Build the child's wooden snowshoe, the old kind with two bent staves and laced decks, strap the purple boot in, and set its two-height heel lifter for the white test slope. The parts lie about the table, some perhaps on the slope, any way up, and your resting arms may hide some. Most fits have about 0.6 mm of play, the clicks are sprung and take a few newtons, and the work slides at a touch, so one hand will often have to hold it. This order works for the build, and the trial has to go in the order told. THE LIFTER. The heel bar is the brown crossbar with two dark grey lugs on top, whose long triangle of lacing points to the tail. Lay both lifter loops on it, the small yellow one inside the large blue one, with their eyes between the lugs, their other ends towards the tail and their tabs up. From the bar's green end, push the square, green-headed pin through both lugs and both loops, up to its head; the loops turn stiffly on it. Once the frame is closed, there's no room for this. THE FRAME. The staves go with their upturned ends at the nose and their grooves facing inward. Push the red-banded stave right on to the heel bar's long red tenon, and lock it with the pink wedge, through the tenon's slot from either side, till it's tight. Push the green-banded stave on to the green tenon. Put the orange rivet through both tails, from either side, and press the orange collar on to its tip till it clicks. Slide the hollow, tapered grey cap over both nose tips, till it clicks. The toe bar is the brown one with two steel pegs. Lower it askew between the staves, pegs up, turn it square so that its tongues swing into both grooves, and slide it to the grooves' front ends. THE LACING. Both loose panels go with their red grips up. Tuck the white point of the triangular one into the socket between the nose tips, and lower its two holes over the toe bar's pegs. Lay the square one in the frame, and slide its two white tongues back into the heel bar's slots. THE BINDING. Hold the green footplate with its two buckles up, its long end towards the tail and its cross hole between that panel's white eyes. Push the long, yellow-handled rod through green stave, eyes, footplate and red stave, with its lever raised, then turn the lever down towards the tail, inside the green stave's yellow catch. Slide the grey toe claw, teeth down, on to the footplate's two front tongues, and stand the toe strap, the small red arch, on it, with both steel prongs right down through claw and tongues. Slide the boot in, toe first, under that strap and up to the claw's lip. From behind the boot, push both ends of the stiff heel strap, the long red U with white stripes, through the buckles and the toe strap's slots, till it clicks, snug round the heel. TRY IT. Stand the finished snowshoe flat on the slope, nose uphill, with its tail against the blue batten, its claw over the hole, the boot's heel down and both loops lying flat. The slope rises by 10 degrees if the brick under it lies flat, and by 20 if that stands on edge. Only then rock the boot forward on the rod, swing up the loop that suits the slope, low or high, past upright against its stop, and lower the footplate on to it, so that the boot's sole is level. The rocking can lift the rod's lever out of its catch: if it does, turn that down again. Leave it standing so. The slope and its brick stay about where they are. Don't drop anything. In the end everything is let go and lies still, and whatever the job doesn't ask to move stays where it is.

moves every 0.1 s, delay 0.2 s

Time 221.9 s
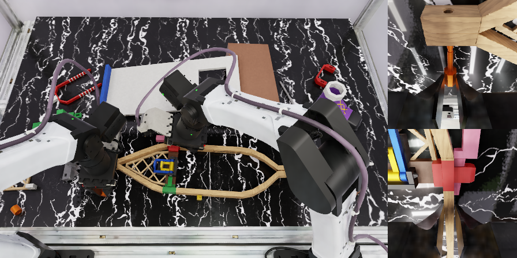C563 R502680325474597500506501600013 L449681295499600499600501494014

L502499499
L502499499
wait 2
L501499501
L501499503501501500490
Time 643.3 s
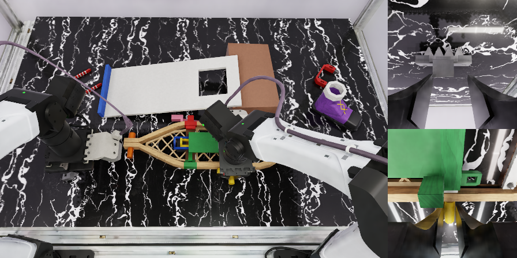C563 R528680307502598519600497503015 L428670310503600498502498400048

L502516506501501497500
L502519506501501497500
L501519506501501497500
L501519506501501497500
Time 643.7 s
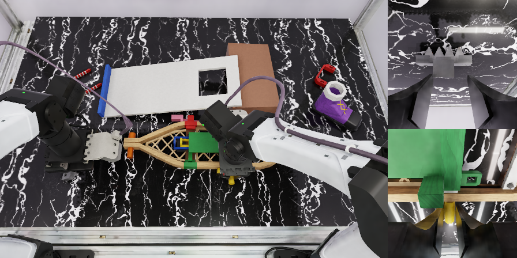C563 R528680307502598519600497503015 L428670310503600498502498400047

L501519506501501497500
L501519506
L501519506
L501519506
L502519506
L501519506
L501519506
L503513505
L504506504
L505500504
L506494503
L506495503
L506495503
L506495504
L505495504
L505495504
L505495504
L505495504
L503497504
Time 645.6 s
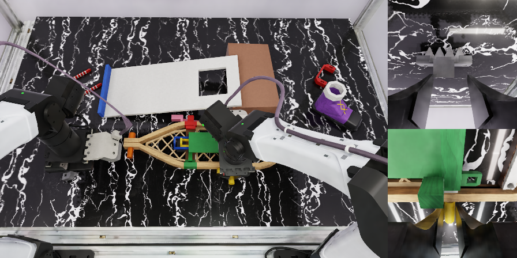C563 R528680307503598519600497503015 L428669311504600498501498400047

L501498502
hold
hold
hold
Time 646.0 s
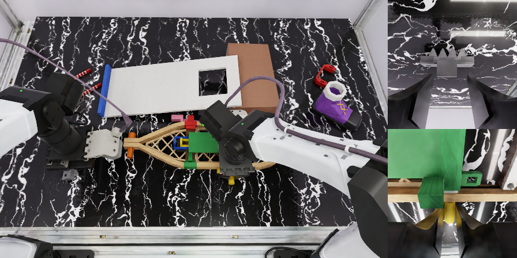C563 R528680307503598519600497503015 L429669311506600499501499400047

hold
L500502501501501500500
L499504502501502500500
L499508502
L498511502
L498514501
L497517499
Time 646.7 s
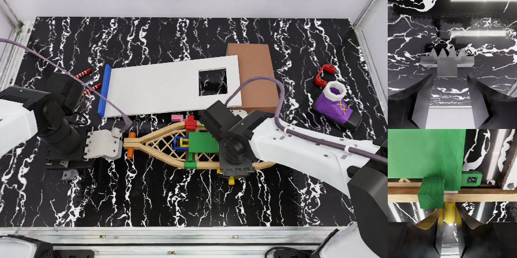C563 R528680307503598519600497503015 L429669312506600500500500400047

L497516498
L496516498
L496516499
L496515498
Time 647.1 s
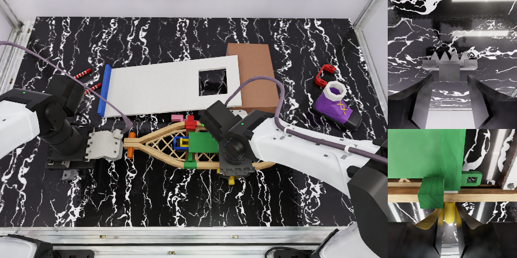C563 R528680307503598519600497503015 L429671313506600500499500400047

L497513497
L497510497
L497509497
L497509496
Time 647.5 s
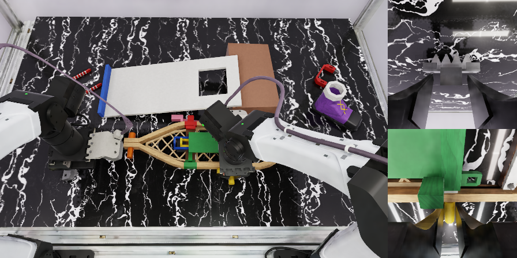C563 R528680307503598519600497503015 L429672313506600500499500400047

L497509495
L498507496
L499504498
hold
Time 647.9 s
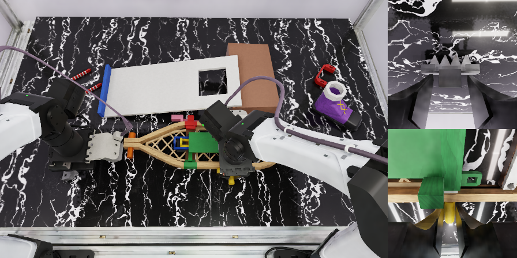C563 R528680307503598519600497503015 L428674312506600499499499400047

hold
hold
hold
L499500499499500501471
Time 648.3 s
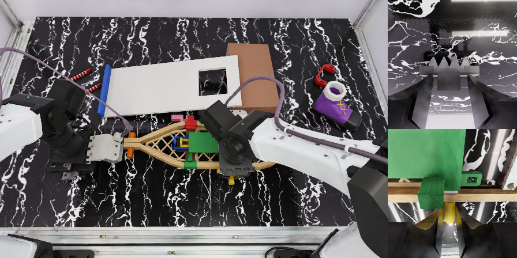C563 R528680307503598519600497503015 L428675312506600499499499400047

L499500499499500501471
L500500499499500500479
L500500499499500500489
L500500499499500500489
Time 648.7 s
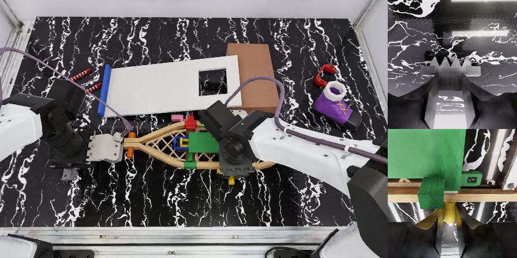C563 R528680307503598519600497503015 L428675312506600499499499400030

L500500499499500501489
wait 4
R500498500500500500514 L501489501
R500497500501501501512 L502479500
R499497500501501501509 L519471495501497500490
R499497501 L536465491502494500490
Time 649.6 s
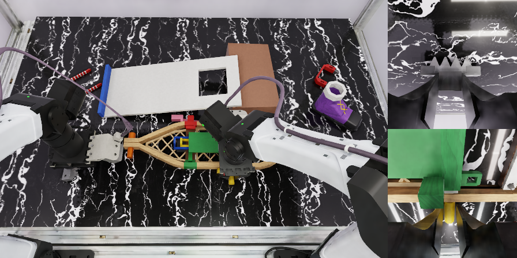C563 R528680306503598518600496503026 L428674312506600498499498400030

R497487500 L557470484503491500490
R497478499 L568475480503487500490
R497465497 L572482478503483500490
R496451498504500503500 L572487478503480500490
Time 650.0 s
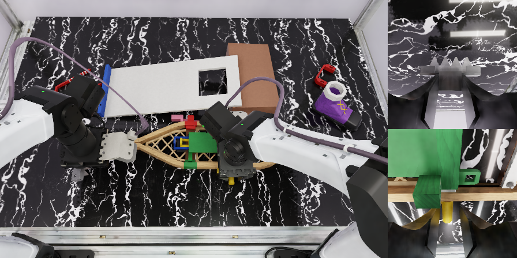C563 R529681305505598517600495504026 L443667309506600498499498400030

R509445505508498505500 L572494479502479500490
R523446510511496506500 L572499480502478500490
R541451515515493506500 L564506484503479500490
R555456518516490505500 L558511488504481499490
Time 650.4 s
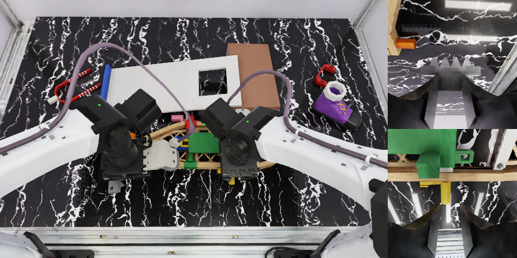C563 R530670304502598520600497506026 L466667300504600497509497401030

R559464515515488503500 L540515495505485498490
R554466515515486503500 L526517501506489497490
R539472512513485503500 L516511506507492496490
R529477510511485503500 L511509507506495496490
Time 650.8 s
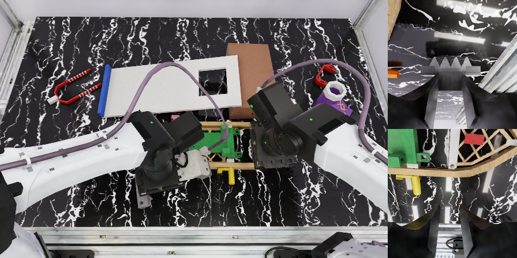C563 R549658309498594534600499509026 L478673295502600496522496402030

R513485506507488503500 L507505504505497498490
R503490505505491503500 L506503503504498498490
R496493503503493504500 L506502503504499499490
R495494503503496504500 L506502503504499499490
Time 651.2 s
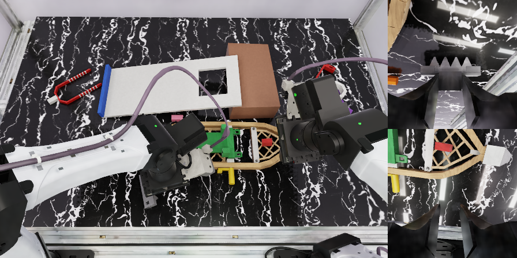C563 R557654310495592540598498518026 L479674296504600498525498403030

R496493504503497504500 L506502503504499499490
R496493504504498504500 L505502503504499498490
R497493504504499504500 L505502503503500498490
R497494504504500503500 L505502503503500498490
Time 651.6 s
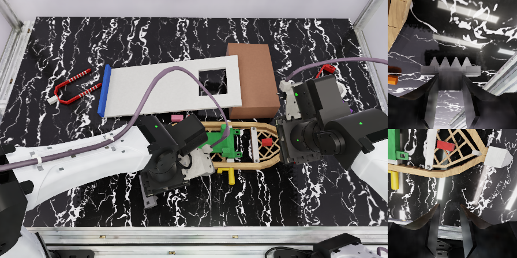C563 R557654310493592539598499521026 L479675296503600500526499403030

R498496504503500502500 L505502503502500498490
R498498504 L505502503502500497490
R499499504 L505502503501500497490
R500500503 L505502503501500497490
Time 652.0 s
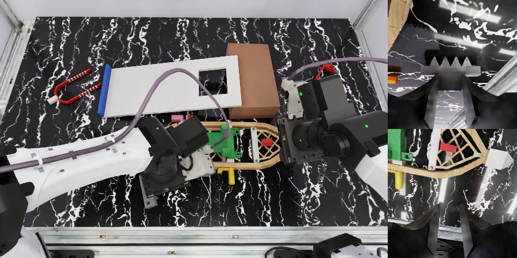C563 R556652310490591541598501522026 L479675296502600501526500404030

L505501503501500497490
L505502503501500497490
L505501503501500497490
L505502503501500497490
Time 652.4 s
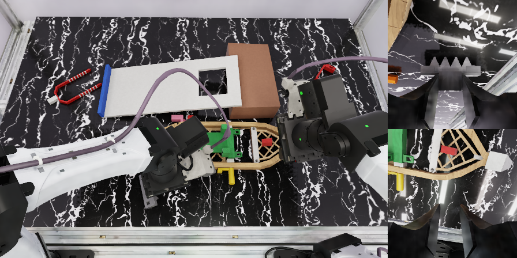C563 R556652311490590542598501522026 L479675296502600501526500404030

L505501503501500497490
R500501500499500500522 L505501503501500497514
R500501500500500500522 L505502503501500497515
R500500500500500500516 L504501503501500497513
hold
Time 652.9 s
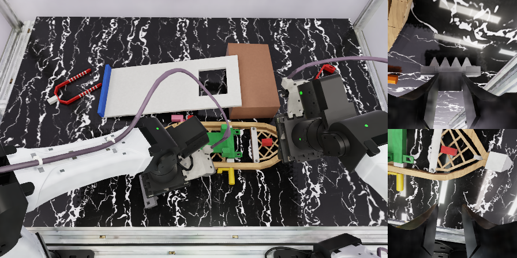C563 R556652311490590542598501521047 L480675297504600502526501404042

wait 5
L501489499
L500480499
L498467499
L495454499501499499500
R484502497499491499500 L478453503503490497500
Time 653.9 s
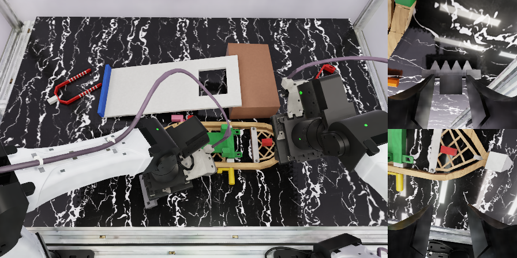C563 R556652311490590542598501521048 L481674296505600501526500404043

R469505495499481499500 L459459504503481495500
R449508492498469499500 L437468506504470494500
R436510491498461499500 L425477505503463494500
R430510492499458500500 L424481504504461494500
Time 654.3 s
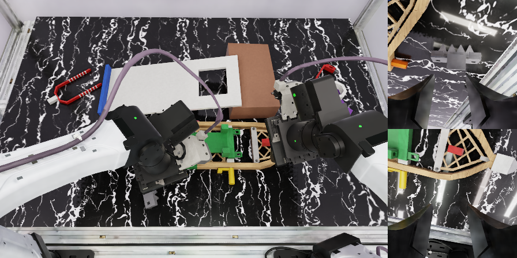C563 R552653310487591540595500531048 L476664299512599506535501406043

R427507494500456501500 L427481504506461493500
R425501497502456503500 L429482505507461493500
R422499498503455505500 L430483505508462494500
R421499496503454506500 L430483505508462495500
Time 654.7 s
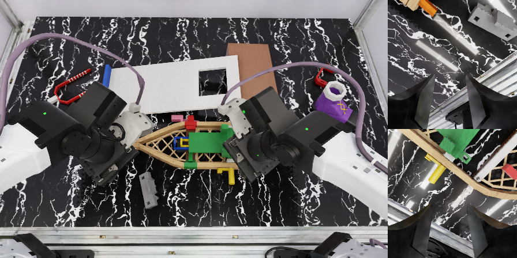C563 R530660305474593524570501571048 L450657303517596521573502432043

R421501494503454506500 L430485504508463495500
R421501493503453506500 L431485504508464496500
R421501492503453507500 L431485504509465496500
R424501491502454508500 L437485505509469498500
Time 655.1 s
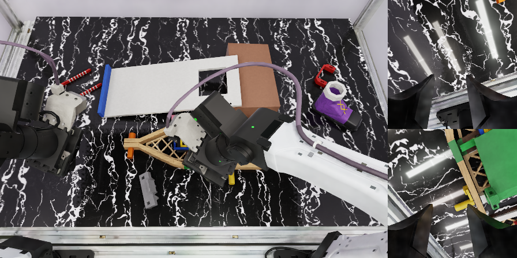C563 R511662303465593512538502592048 L430652306512592537593502465043

R429501490502456508500 L440485507510471499500
R442500489501463507500 L452486507509478500500
R453499489500469506500 L461486508509482501500
R471497489499479504500 L477487508507490501500
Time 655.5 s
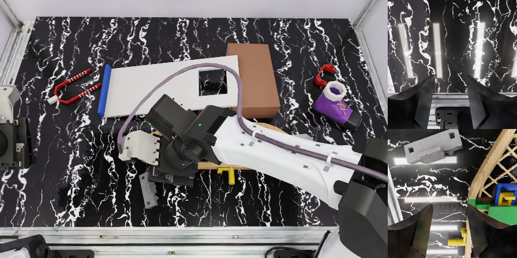C563 R488666301458591496492501600048 L407649307497588548600500506043

R484496491498487502500 L488489507505496501500
R493496491498493501500 L495490506503499501500
R495495491497495501500 L496491505
R494496492497497501500 L496491504
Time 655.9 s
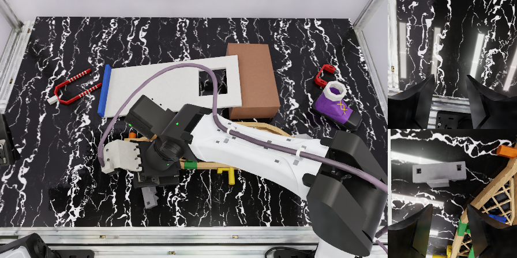C563 R482666301457590491477499597048 L402648308493586551599500513043

R494496492497497501500 L496491504
R495496493498498501500 L496492504
R496498495 L497494502
R499500497 L498497500
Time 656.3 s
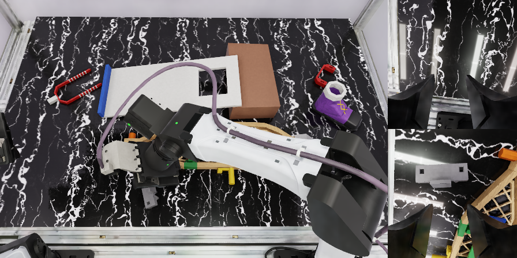C563 R481665300456589489475500597048 L402647309493585552599500514043

hold
hold
L500501498
L500501498
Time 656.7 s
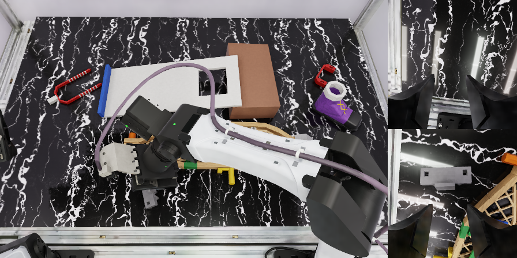C563 R481665298456589487474501597048 L401646309492584553599500514043

L500501498
L500501498
L500501498
L500501498
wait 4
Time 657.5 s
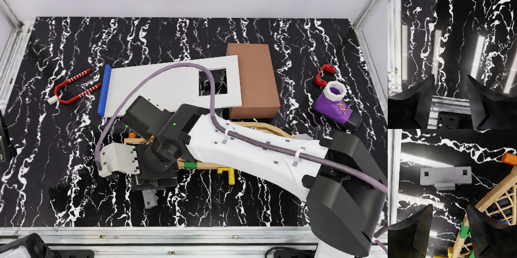C563 R481665299456589487474501597048 L401646309492585552599501514043

R494502499500499500500
R488503498500498500500
R486509497
R487512495
R492512495
R493511497
R493510498
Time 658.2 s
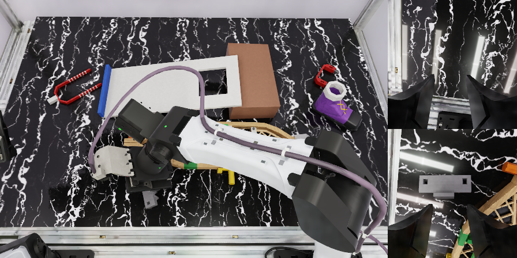C563 R477668298457589486472502596048 L401646309492585552599501514043

R494511498
R496511497
R497511497
R497512497
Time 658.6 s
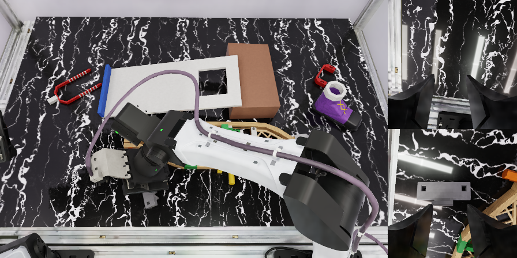C563 R475670298456589486471501596048 L401646309492585552599501514043

R497513497
R499512497
R501509497
R502507498
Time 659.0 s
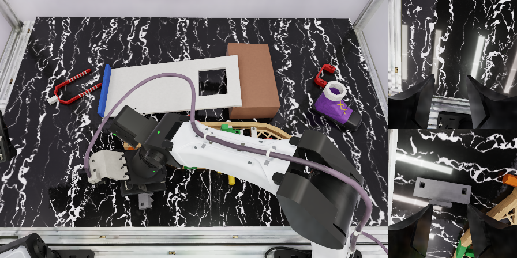C563 R474672298455588486471501596048 L401646309492585552599501514043

R503506498
R503506497
R503506497
R503506497
R504506498
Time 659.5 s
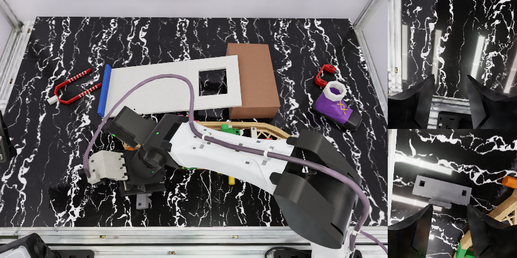C563 R473672298455588486472500596048 L401646309492585552599501514043

R505505499
R503503500
R502501501
hold
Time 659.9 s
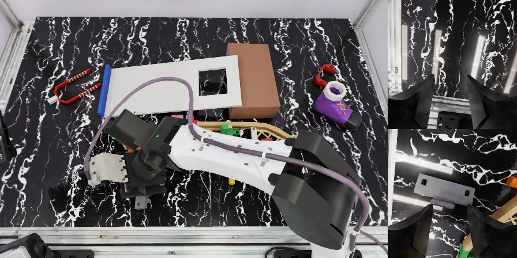C563 R474673297456589486472501596048 L401646309492585552599501514043

hold
R508489502
R516479504500501500500
R522472506
R525466506500502500500
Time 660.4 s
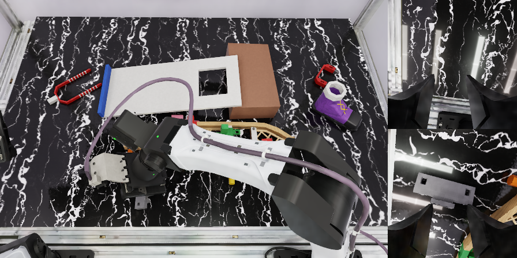C563 R474673297457589486472501596048 L401646309492585552599501514043

R519468507
R513476504
R508485501
R506489500
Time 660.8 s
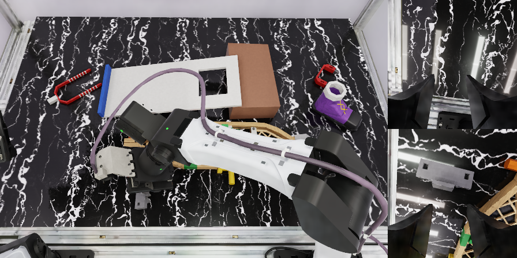C563 R479667298457589487475502597048 L401646309492585552599501514043

R505489501
R504488502
R503489502
R502489502
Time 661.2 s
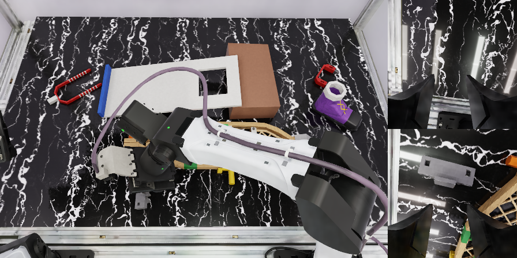C563 R480667298458590487475502597048 L401646309492585552599501514043

R500492501
R498496500
R498500500
R497501500
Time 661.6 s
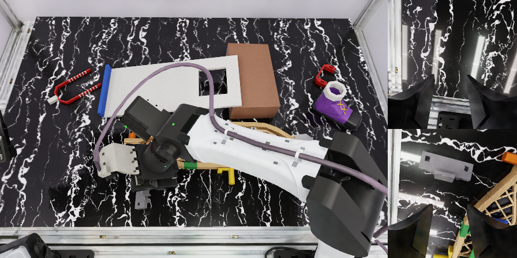C563 R481664298457589488474501597048 L401646309492585552599501514043

R497500500
R497501500
R498500500
R498501500
R498500501
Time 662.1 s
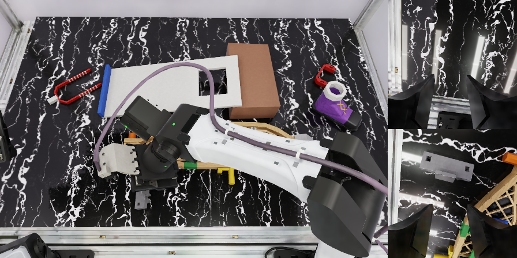C563 R481664298457589487474501597048 L401646309492585552599501514043

R498501501
R498501501
R498500501
R498500501
R498501501
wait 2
R500502500
R495502497501505495500
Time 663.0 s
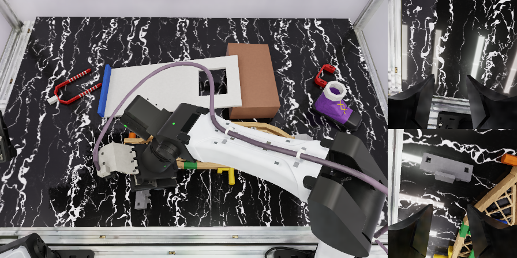C563 R480664298456589487474501597048 L401646309492585552599501514043

R490502495501510490500
R491502495501511490500
R495503492502512487500
R502504491501512486500
R502503493502513485500
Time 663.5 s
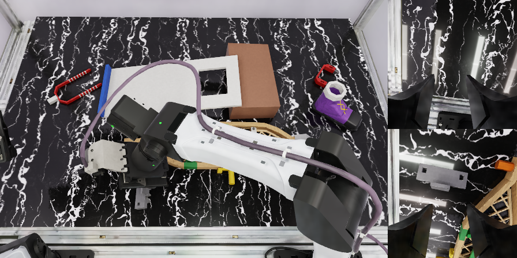C563 R475664298459591490481502598048 L401646309492585552599501514043

R501503493502513486500
R503504492502513486500
R504504492502512486500
R505504494502511487500
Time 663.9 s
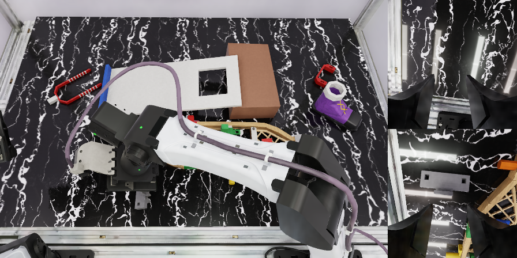C563 R472664297467594495491503600048 L401646309492585552599501514043

R507503495502508489500
R510503496502505491500
R510502497502503493500
R509502498502502495500
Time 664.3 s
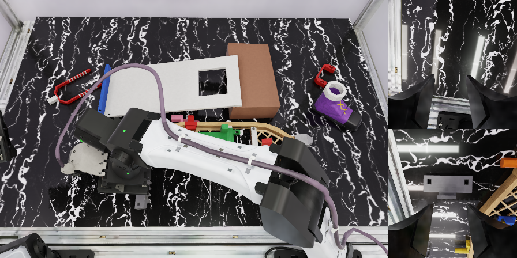C563 R472664296473596497499503600048 L401646309492585552599501514043

R506501498503501496500
R506501498503501496500
R505501498502501496500
R504501498501500497500
